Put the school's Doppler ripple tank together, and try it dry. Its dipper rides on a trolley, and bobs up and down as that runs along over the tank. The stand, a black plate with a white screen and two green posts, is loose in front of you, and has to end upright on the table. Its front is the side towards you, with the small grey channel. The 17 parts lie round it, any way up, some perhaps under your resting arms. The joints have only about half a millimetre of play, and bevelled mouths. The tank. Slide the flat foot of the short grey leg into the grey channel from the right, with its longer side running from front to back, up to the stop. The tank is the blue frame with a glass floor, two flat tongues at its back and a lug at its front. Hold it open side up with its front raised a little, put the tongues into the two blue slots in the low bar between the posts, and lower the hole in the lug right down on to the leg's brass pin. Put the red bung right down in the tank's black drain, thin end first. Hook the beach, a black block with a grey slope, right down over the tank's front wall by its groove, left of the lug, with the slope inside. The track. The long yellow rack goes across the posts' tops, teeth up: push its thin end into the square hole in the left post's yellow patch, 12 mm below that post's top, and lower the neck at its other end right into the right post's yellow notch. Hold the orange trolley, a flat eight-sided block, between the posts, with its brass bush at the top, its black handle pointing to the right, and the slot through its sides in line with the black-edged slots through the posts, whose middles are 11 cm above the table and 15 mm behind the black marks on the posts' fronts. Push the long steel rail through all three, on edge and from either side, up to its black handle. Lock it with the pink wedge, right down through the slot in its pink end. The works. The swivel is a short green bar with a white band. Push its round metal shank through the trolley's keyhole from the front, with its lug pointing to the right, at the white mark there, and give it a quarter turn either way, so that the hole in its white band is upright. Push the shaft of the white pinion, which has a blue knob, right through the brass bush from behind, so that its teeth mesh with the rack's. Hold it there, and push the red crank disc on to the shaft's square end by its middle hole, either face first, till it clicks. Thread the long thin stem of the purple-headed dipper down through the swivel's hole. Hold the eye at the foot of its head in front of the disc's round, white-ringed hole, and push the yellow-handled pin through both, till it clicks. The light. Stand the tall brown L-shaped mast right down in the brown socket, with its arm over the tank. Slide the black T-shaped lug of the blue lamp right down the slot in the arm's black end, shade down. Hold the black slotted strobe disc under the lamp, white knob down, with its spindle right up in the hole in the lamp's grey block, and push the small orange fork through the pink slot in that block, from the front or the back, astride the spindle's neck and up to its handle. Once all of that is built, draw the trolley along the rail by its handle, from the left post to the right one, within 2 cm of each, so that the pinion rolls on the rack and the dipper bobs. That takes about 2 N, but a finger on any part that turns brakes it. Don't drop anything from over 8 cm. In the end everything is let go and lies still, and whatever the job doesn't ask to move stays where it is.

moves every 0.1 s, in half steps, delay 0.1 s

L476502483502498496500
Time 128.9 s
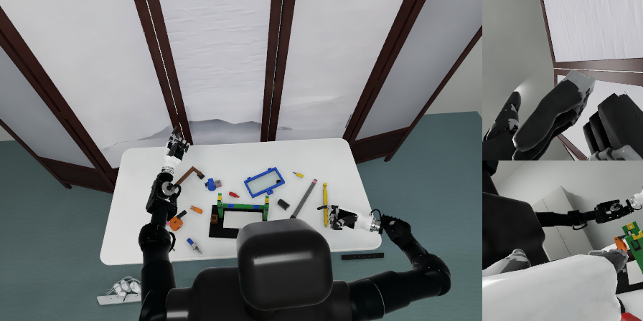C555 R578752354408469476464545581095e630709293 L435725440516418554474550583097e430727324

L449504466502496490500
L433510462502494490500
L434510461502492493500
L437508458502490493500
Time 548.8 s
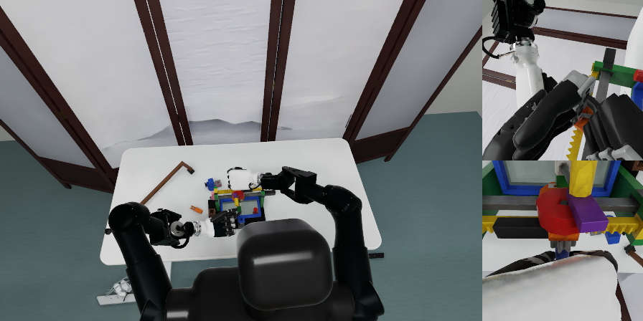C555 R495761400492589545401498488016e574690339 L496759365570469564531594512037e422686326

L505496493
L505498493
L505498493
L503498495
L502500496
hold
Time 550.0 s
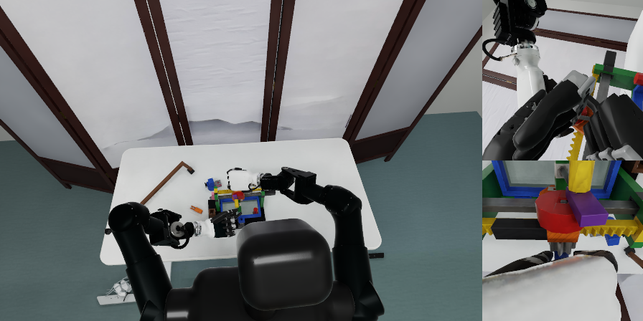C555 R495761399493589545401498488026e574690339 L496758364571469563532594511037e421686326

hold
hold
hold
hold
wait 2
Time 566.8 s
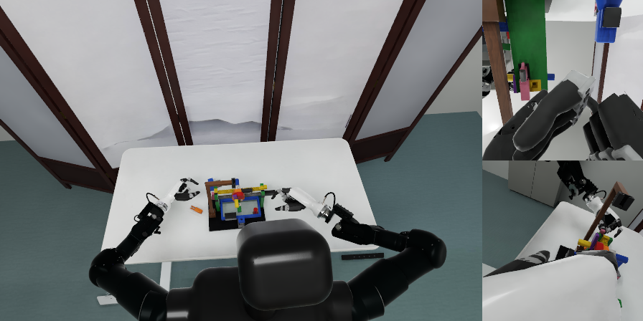C555 R530742365408534482471469591034e625697308 L453769398597507523477501597034e400722303

L505520547498492520500
L509518542497494515500
L508512535499494511500
L513512523499496508500
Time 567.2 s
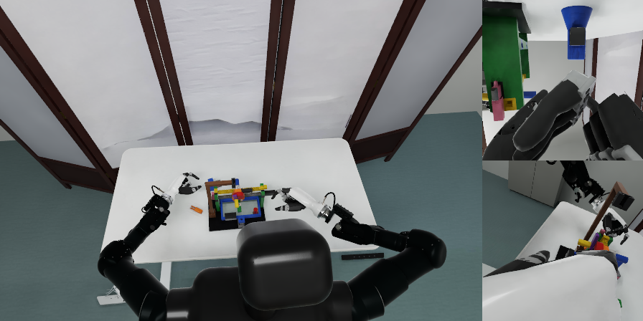C555 R530742365408534482471469591034e625697308 L453773407594520528471499596034e405722308

L517514515
L516512510
L513512507500500503500
L513510507
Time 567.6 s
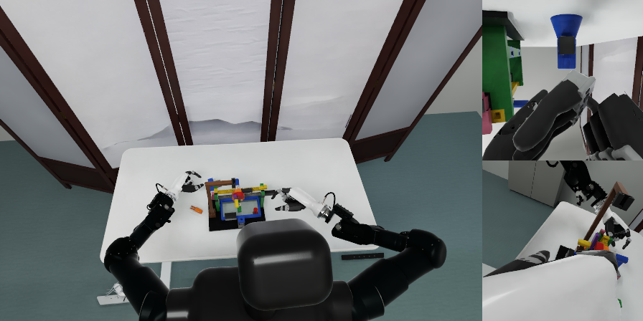C555 R530742365408534482471469591034e625697308 L455776410593523529470499595034e408724311

L513510507
L513510507
L509508505500500503500
L507504502
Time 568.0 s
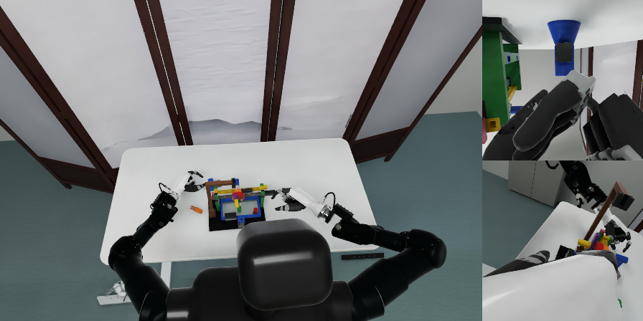C555 R530742365408534482471469591034e625697308 L457777411592524530470499595034e410725313

L504502502
L504502499
hold
hold
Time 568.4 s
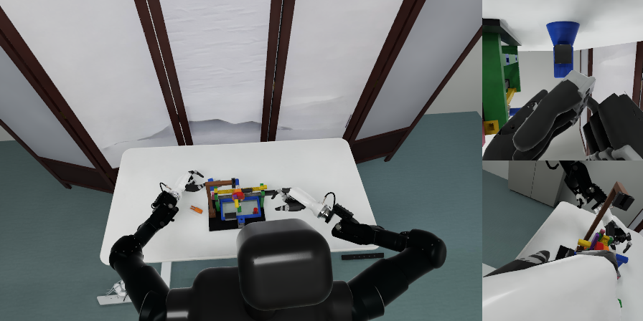C555 R530742365408534482471469591034e625697308 L457778411592525530470498595034e411725313

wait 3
L514508504
L523516507
L523518507
L514510504
L511508504
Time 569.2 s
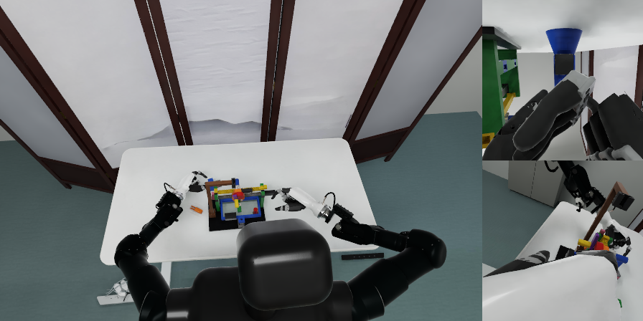C555 R530742365408534482471469591034e625697308 L461780412592525529470498595034e414727315

L509510505
L511510504
L511510504
L508508504
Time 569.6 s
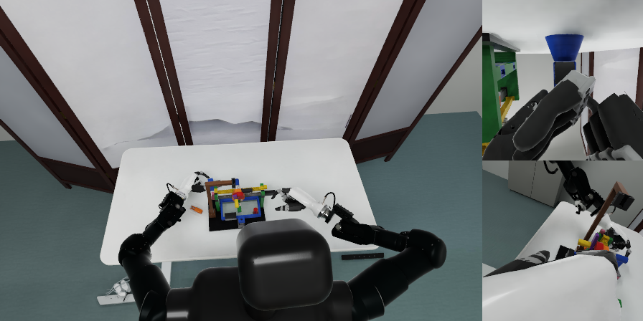C555 R530742365408534482471469591034e625697308 L463782413592525529470498595034e416728316

L507506502
L505506503
L503506503
L501502502
